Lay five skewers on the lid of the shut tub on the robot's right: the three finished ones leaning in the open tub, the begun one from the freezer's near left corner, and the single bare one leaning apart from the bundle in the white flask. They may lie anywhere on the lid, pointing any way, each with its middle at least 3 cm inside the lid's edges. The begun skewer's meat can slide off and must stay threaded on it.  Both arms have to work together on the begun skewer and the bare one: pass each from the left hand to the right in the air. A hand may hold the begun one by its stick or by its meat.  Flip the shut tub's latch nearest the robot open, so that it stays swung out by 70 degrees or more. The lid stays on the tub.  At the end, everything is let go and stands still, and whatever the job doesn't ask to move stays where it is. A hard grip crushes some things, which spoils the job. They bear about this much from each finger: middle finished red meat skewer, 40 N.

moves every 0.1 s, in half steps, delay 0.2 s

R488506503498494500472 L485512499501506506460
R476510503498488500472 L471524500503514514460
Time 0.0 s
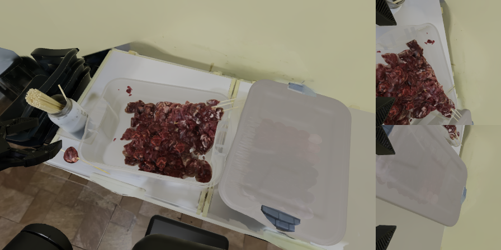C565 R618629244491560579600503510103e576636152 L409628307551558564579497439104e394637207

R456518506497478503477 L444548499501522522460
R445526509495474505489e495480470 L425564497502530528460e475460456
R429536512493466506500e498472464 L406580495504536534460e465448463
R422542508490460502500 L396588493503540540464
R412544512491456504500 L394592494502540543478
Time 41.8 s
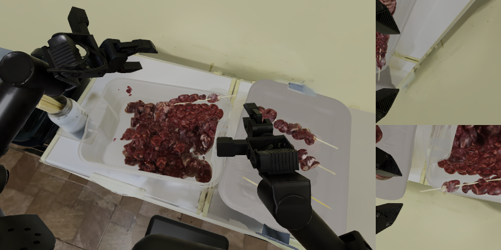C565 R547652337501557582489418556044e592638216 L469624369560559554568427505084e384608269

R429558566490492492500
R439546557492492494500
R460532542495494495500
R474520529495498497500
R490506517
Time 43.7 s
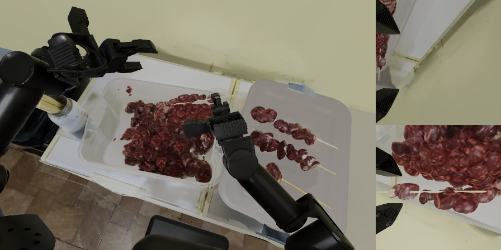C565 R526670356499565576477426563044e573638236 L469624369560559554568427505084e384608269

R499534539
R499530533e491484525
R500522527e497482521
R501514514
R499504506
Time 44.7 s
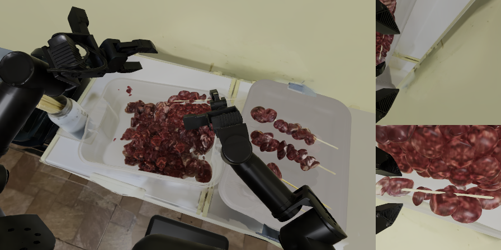C565 R525677364499565576478426563044e569635242 L469624369560559554568427505084e384608269

R490500500500498502460
R492484494500498508460e519492502
R495468489499500515490e530490497
R509440488502502518490
R515422486501502522490
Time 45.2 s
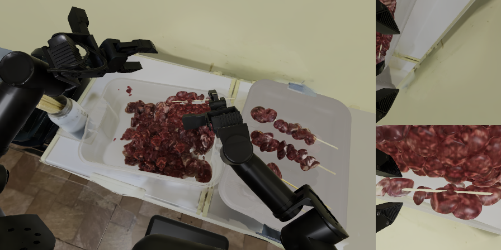C565 R524675363495565576481425564041e571635242 L469624369560559554568427505084e384608269

R536400487500508525490
R549386489498512525490
R575394489497516523490
R598410489495518522490
R620448486491522516490
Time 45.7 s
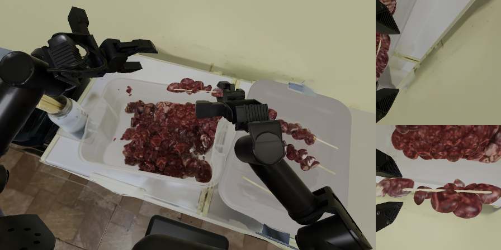C565 R530654359486566574501425566040e579632239 L469624369560559554568427505084e384608269

R631470488492524510490
R634490485489524507490
R634498485489524507490
R634502485489524507490
R638504484489524507490
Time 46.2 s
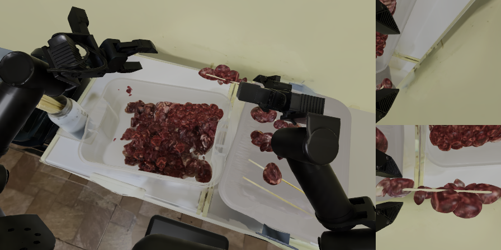C565 R560645355492571570522433570040e590628235 L469624369560559554568427505084e384608269

R638504484489524507490
R638504484487524507490
R634510485489522507490
R632516486491520506490
R607544485493516504490
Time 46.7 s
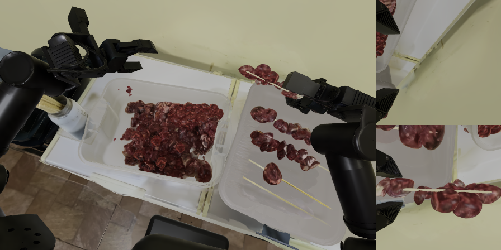C565 R593647351500578563541443571040e598624231 L469624369560559554568427505084e384608269

R583564487496510501490
R544568488
R530558487
R513540495
R509532496
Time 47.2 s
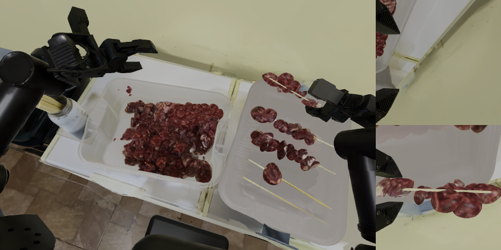C565 R613658348504581559548447570040e601623227 L469624369560559554568427505084e384608269

R506516499
R502506500
Re492508502
Re492508502
hold
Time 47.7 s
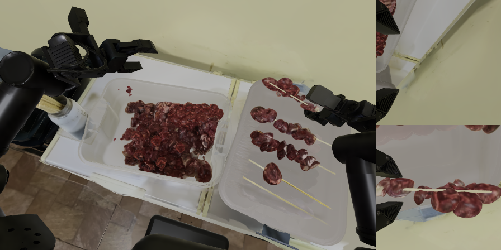C565 R614664348504581559548447570039e601625226 L469624369560559554568427505084e384608269

hold
hold
hold
R500500500500500500516
R500500500500500500516
R499482496500500500513
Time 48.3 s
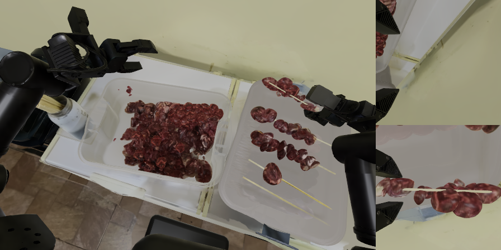C565 R614664348504581559548447569040e600626226 L469624369560559554568427505084e384608269

R498464492500500500506
R502432489
R503410487
R503396477
R504396466
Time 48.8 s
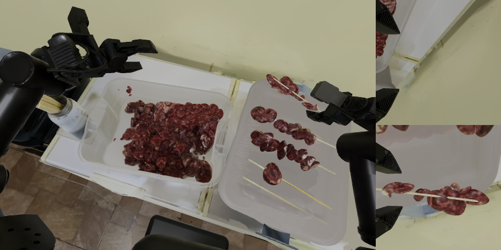C565 R614656345503581558549448570053e602624225 L469624369560559554568427505084e384608269

R507408457
R506418454
R504444464
R504464474
R501484485
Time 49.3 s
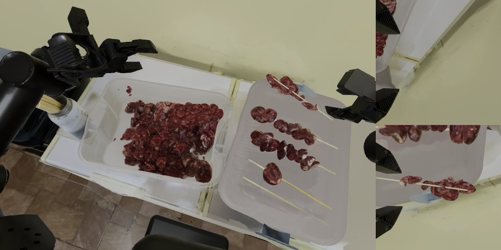C565 R615634336504581559549447570053e608618222 L469624369560559554568427505084e384608269

R501492496
hold
hold
hold
hold
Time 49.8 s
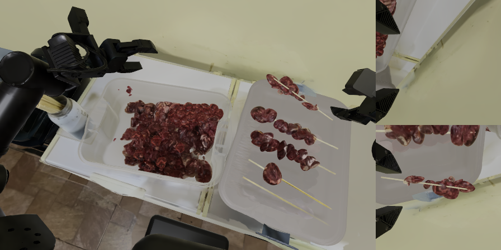C565 R615631333504581559549447569053e609617220 L469624369560559554568427505084e384608269

hold
hold
hold
hold
hold
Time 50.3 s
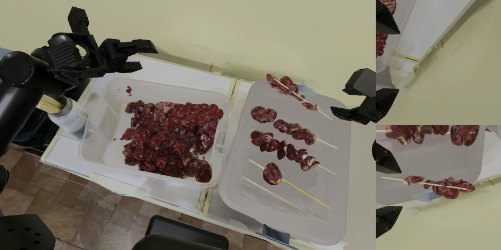C565 R615631333504581559549447569053e609617220 L469624369560559554568427505084e384608269

hold
hold
hold
hold
hold
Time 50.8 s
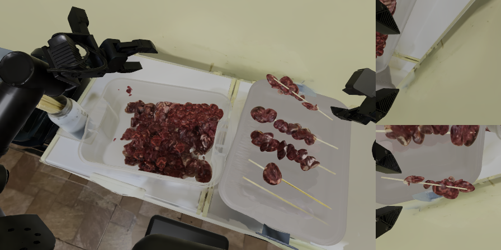C565 R615631333504581559549447569053e609617220 L469624369560559554568427505084e384608269

done
